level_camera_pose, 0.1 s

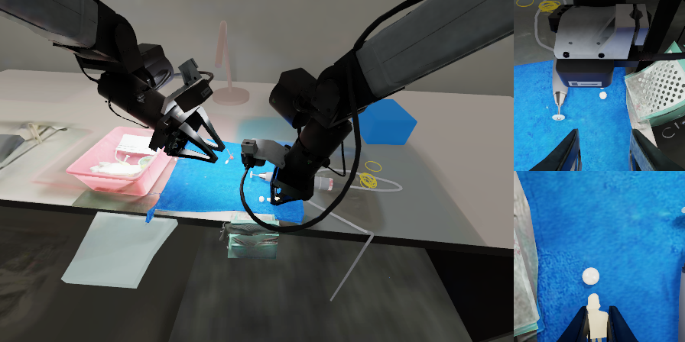R 44 323 285, -35 94 6, 24 2 97, 14. L -73 230 313, 81 55 -20, -23 -1 -97, 33. Camera 339, 1 67 75, 100 -2 0
R511581321465594506524502597014 L482557328581555480477499403033

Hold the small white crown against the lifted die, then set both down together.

R511580322465594507524501597009 L482557328581555480477499403034
